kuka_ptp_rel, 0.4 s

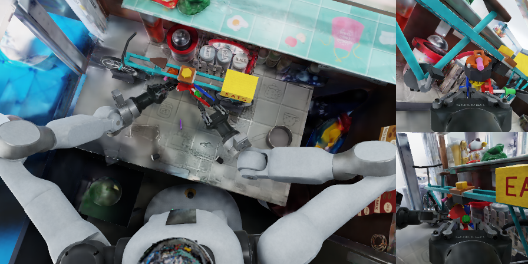R joints 12 32 -100 125 64 31 44, 466 -73 144, 85 50 -18, 48 -87 -11, 28. L joints 159 51 -65 -88 -130 -35 37, 550 6 97, 49 -87 -11, -70 -46 54, 4. Camera 160 -41 1182, 17 -1 -98, -6 -100 0

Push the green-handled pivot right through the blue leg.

R: PTP_REL {A1 -1.88, A2 -0.31, A3 2.79, A4 -0.59, A5 0.88, A6 -1.39, A7 -1.37}
R: GRIP(0.0)
L: GRIP(0.0)
